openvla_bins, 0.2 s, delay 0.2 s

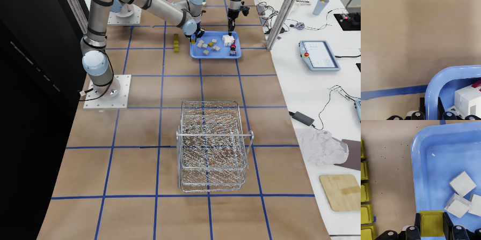R 85 -531 1359, 2 37 93, 100 8 -5, 30. L 350 -613 1455, 0 70 71, -2 71 -70, 16. Camera 988, -1 -49 -87

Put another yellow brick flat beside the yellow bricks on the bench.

113 136 127 128 126 124 51 128 128 128 128 128 128 1
